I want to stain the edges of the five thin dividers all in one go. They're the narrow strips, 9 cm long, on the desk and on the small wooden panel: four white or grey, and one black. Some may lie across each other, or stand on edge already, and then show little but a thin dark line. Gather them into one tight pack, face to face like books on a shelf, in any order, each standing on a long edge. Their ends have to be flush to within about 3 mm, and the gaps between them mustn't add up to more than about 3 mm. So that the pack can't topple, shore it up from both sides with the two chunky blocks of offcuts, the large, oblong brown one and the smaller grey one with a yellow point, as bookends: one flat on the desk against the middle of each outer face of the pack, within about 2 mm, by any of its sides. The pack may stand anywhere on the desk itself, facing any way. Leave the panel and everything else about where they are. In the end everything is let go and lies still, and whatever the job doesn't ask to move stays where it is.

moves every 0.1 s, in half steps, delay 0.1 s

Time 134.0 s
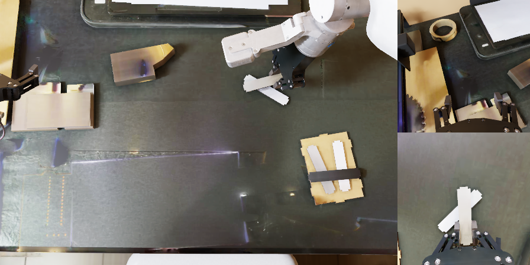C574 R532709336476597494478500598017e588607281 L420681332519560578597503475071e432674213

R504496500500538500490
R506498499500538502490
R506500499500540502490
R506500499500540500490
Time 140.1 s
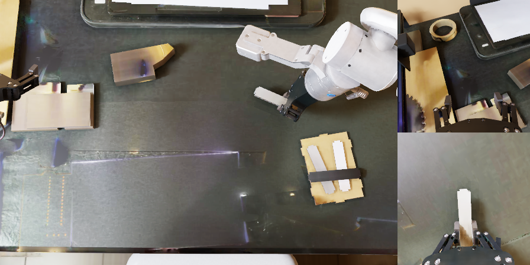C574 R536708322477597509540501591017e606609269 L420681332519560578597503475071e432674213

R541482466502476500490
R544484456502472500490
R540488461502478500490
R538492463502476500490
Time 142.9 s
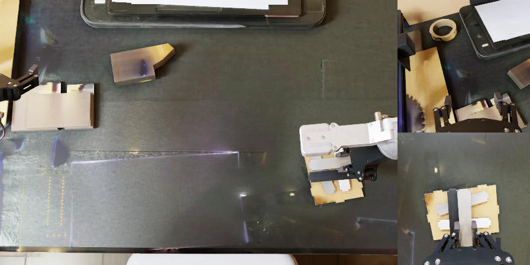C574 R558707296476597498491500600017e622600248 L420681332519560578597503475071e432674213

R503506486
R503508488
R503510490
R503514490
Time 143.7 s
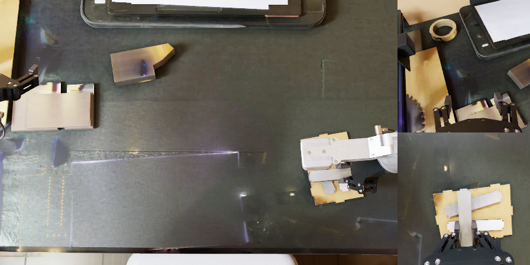C574 R559710292476597498491500600017e623601246 L420681332519560578597503475071e432674213

hold
hold
hold
hold
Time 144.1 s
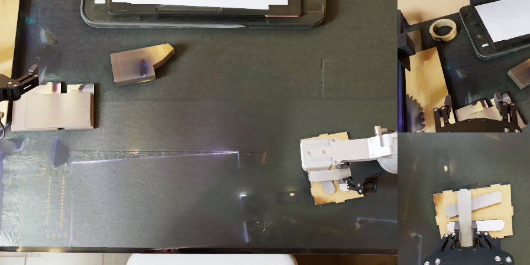C574 R559711292476597498491500600017e623602246 L420681332519560578597503475071e432674213

R502500500
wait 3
R502500500500502500515
R500500500500502500515
R500500500500500500512
hold
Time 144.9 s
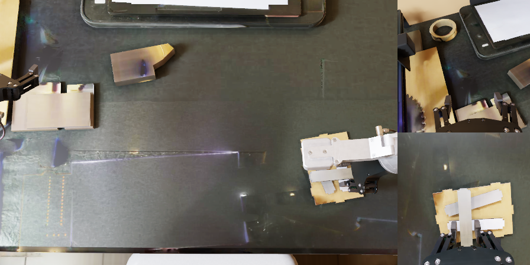C574 R559711292476597498492500600029e623602246 L420681332519560578597503475071e432674213

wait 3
R500504500
R502508500
R502506500
hold
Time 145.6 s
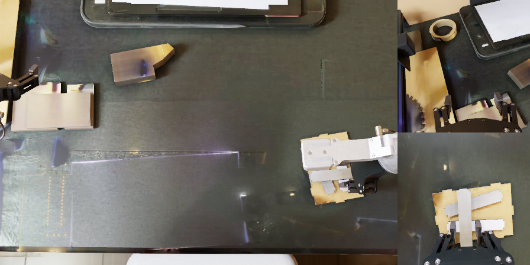C574 R559711292475597498492500600030e623603246 L420681332519560578597503475071e432674213

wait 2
R500504500500500500494
R500504500500500500494
R502504500500502500478
R502502498500502500481
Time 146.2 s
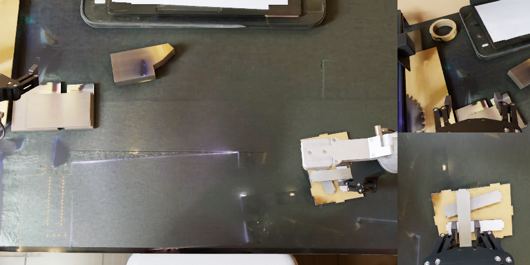C574 R559711292475597498492500600023e623603246 L420681332519560578597503475071e432674213

R502502496500500500488
R502502496500500500491
R502502496498500500491
R500502496498500500491
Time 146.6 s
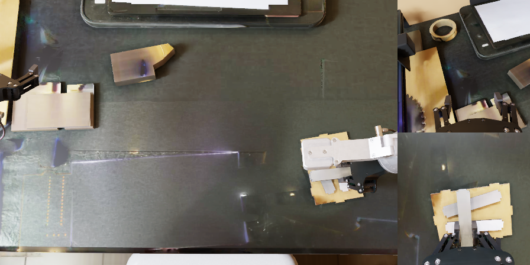C574 R559711292475597498492499600018e623603246 L420681332519560578597503475071e432674213

R500488498500486500490
R500476500500472500490
R495478510502466500490
R495486516502462500490
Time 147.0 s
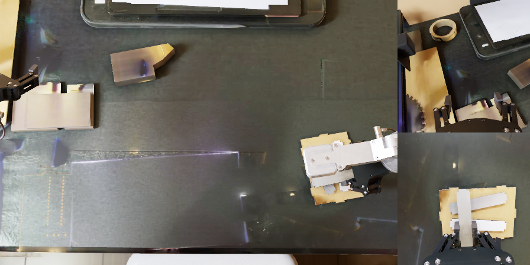C574 R560709291476597494479501598018e623602247 L420681332519560578597503475071e432674213

R495494512502460500490
R495494514502462500490
R495496512500462500490
R495496512502460500490
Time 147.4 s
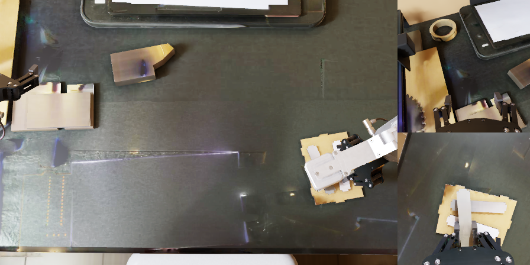C574 R559709292478597488453501588018e620600252 L420681332519560578597503475071e432674213

R495496512502460500490
R495494510502460500490
R495494512502460500490e484504523
R495496512500460500490e484504523
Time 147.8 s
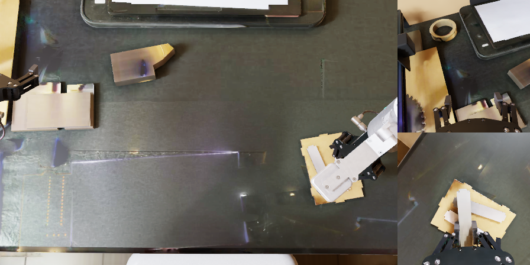C574 R558708294482597483430500571018e617600257 L420681332519560578597503475071e432674213

R493498509500462500490
R493498509502460500490
R493496509502460500490
R493496509500460500490
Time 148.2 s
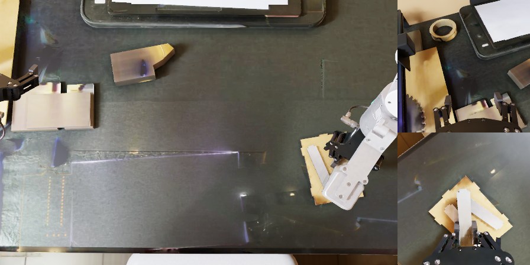C574 R558708295488597478413500549018e613600261 L420681332519560578597503475071e432674213

R493494509500460500490
R495494512502460500490
R495496512502460500490
R491496511502462502490
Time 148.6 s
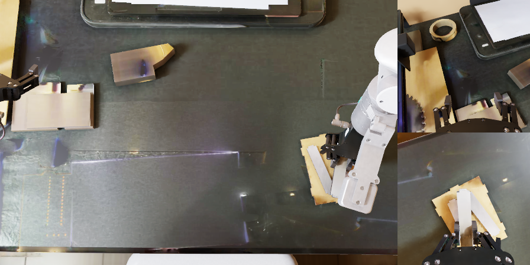C574 R558708296495597476402501522018e609600266 L420681332519560578597503475071e432674213

R491494511502462502490
R491496509500460500490
R491496509500460500490
R491496509500460502490
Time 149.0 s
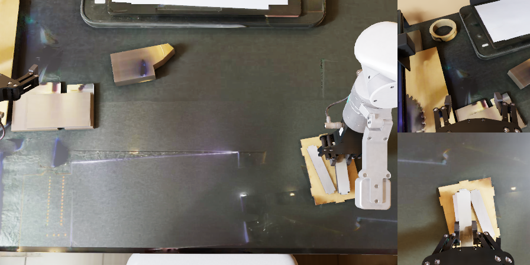C574 R557708297502597475400501493018e605600269 L420681332519560578597503475071e432674213

R491496509500462502490
R491496507502462502490
R491498505502476502490
R494498499500492502490
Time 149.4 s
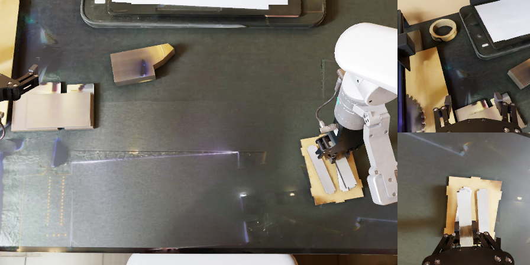C574 R557708299508597477405500468018e603601271 L420681332519560578597503475071e432674213

R496498500
R496496502
R496496502
R496496502
R498498502
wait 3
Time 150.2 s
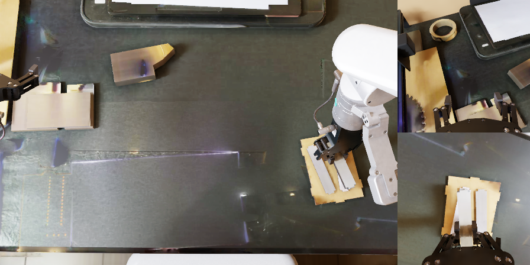C574 R556707299508597477406499466018e603601272 L420681332519560578597503475071e432674213

R488504499
R478508496
R476510494
R483510492
R488506495
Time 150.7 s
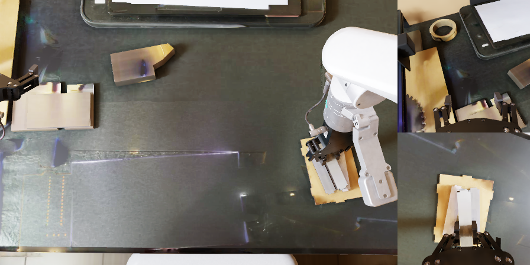C574 R552708298507597477406499466018e601601273 L420681332519560578597503475071e432674213

R490508495e485496511
R490510495e485496511
R492510499
R492512499
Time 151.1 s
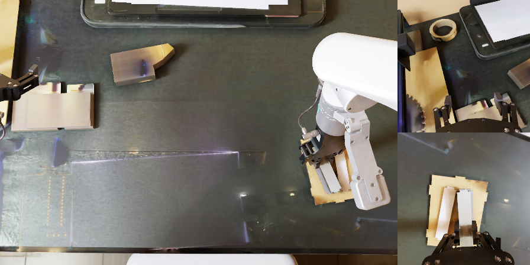C574 R550710297507597477406499466018e599601275 L420681332519560578597503475071e432674213

R494510497
R498506496
hold
hold
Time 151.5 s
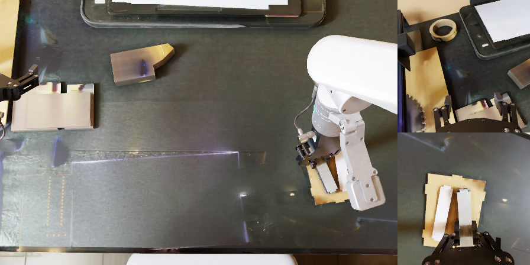C574 R549711297508597477406499466018e598602275 L420681332519560578597503475071e432674213

hold
R500502498500500498515
R500502500500500498515
R500500500498500500512
hold
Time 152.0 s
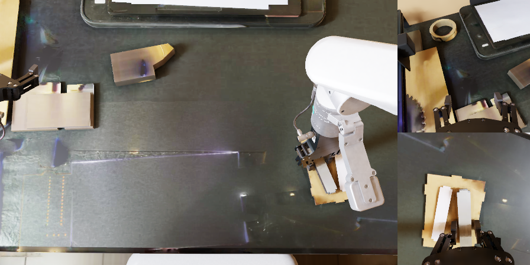C574 R549711297508597477406500466029e597602275 L420681332519560578597503475071e432674213

hold
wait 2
R500504500
R500510502
R500508502
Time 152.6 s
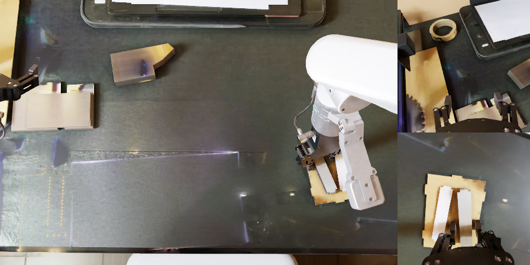C574 R549712297508597477406500466030e597602276 L420681332519560578597503475071e432674213

hold
hold
hold
R500504502502500500494
R500504502502500500494
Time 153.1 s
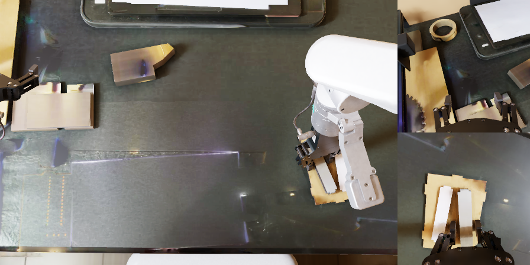C574 R549712297508597477406500466030e597602276 L420681332519560578597503475071e432674213

R500504500500500500478
R500504498500500500481
R502502500500500500488
R502502500500500500491
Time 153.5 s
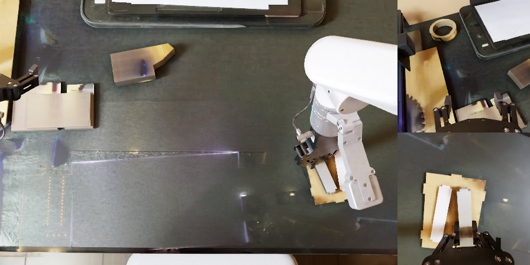C574 R549712298508597477406499465018e597603276 L420681332519560578597503475071e432674213

R502502500500502500491
R502502500500502498491
R508484501500514498490
R516464503500524500490
R519468510502528500490
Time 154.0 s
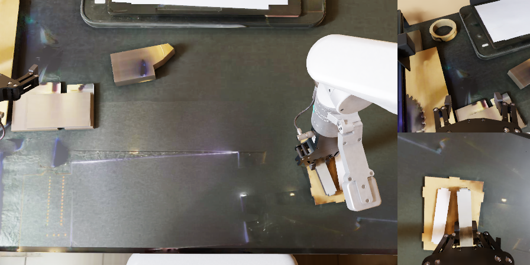C574 R549711297507597476404500472018e598602275 L420681332519560578597503475071e432674213

R517484512502526500490
R516492505500526500490
R512494505500516500490
R508496505502506498490
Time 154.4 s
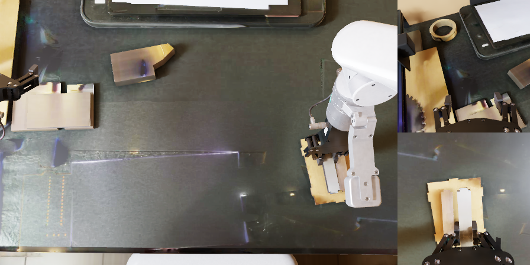C574 R552708298502597475401499489018e601599273 L420681332519560578597503475071e432674213

R502498504
hold
hold
hold
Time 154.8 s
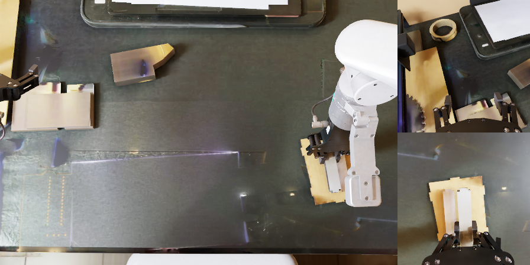C574 R553708298502597476400500491018e602599272 L420681332519560578597503475071e432674213

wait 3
R512504501
R520508502
R522510502
R518510500
R514508499500502502490
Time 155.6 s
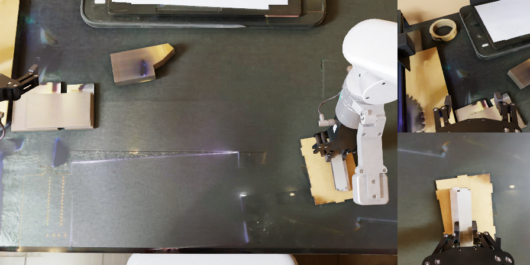C574 R556708299503597476400500491018e603599271 L420681332519560578597503475071e432674213

R510508499
R510510499
R510512499
R510512499
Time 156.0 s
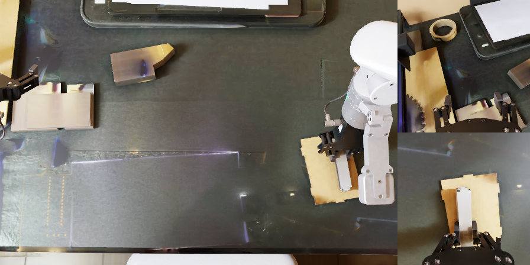C574 R558710299502597476400500491018e604600270 L420681332519560578597503475071e432674213

R504508498
R500504498
hold
hold
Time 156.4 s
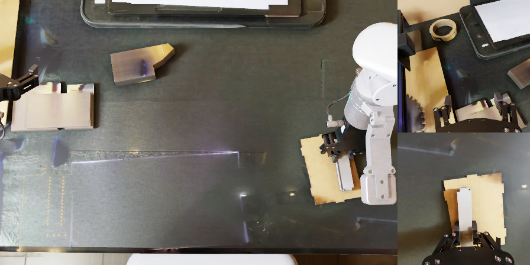C574 R559711299502597476400500491018e604601270 L420681332519560578597503475071e432674213

R500502500498502500515
R500502500498502500515
R500502500500500500512
hold
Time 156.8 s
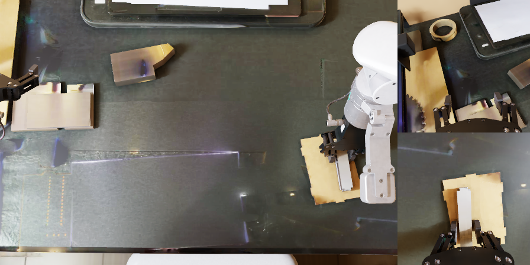C574 R559711300502597476400500492029e604601270 L420681332519560578597503475071e432674213

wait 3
R500504500
R500508500
R500506500
hold
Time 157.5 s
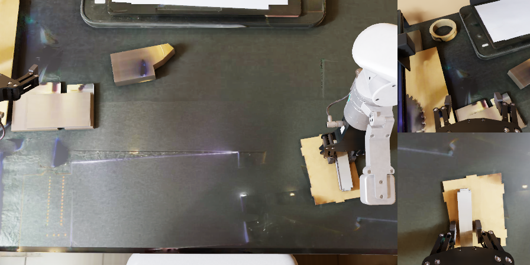C574 R559712299501597476400499492030e604601270 L420681332519560578597503475071e432674213

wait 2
R500504500500500500494
R500504500500500500494
R500504500500500498478
R500504500500500498481
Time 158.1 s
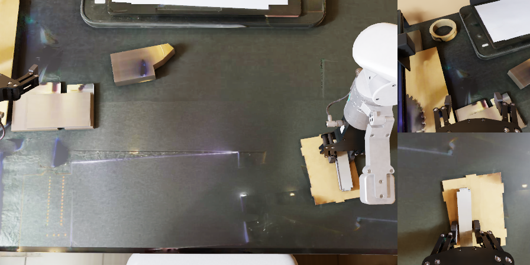C574 R559712300501597476400499492023e604601270 L420681332519560578597503475071e432674213

R502502498500498500488
R502502500500500500491
R502502500500500500491
R502502500500500498491
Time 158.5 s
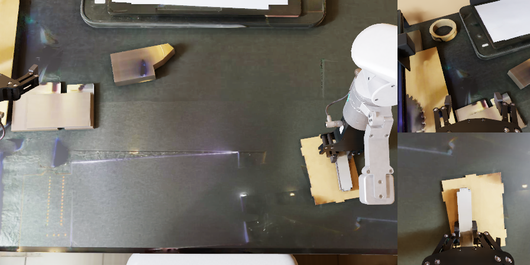C574 R559712299501597476400499492018e604601271 L420681332519560578597503475071e433674212

R490482503496512496490 L525500490505510511500
R479460506494524495490 L552502483512520523500
R468462519495528493490 L568508476514526527493
R466476521495532491490 L569508474514526527493
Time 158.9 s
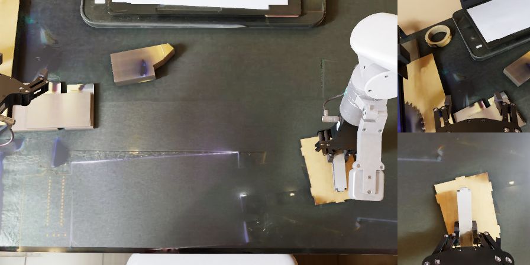C574 R556708299500596472400502505018e602599272 L426680330519557580593515467070e433674208

R462484519495534491490 L567506474512524527491
R462484519493536493490 L569506472512524527494
R460484518493536493490 L569506474514526527492
R460486518493534491490 L567508474514526527495
